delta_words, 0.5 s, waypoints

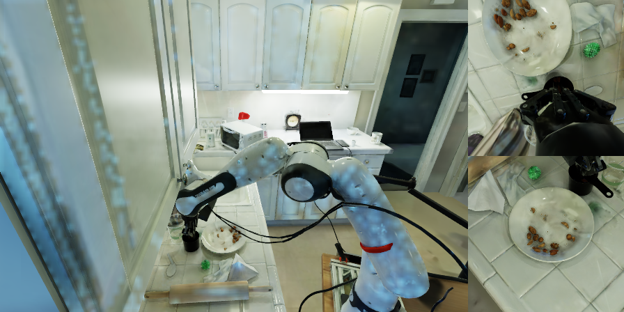R -184 731 757, 1 100 0, -21 0 -98, 7. Camera 792, 0 41 91, 100 0 0

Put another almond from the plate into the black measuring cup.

R left 2 down 15 near 5 cw 2 tipleft 1 close 7
